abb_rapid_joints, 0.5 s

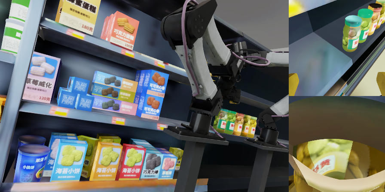R joints 28 53 51 -17 8 1, 305 -78 307, 89 31 -33, 34 -94 2, 62. L joints -75 36 17 -6 -27 -12, 138 -21 165, 64 -67 -38, -72 -70 0, 93. Camera -401 646 91, 88 -47 1, -46 -86 23
T_ROB_R: MoveAbsJ [27.7,53.0,50.8,-17.4,7.7,1.3], vmax, fine, tool0;
T_ROB_R: g_MoveTo 62.3;
T_ROB_L: MoveAbsJ [-75.1,36.2,17.1,-5.9,-27.0,-12.1], vmax, fine, tool0;
T_ROB_L: g_MoveTo 93.3;

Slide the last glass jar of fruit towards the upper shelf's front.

T_ROB_R: MoveAbsJ [14.6,52.7,52.5,-18.2,-33.5,-12.4], vmax, fine, tool0;
T_ROB_R: g_MoveTo 44.6;
T_ROB_L: g_MoveTo 94.4;
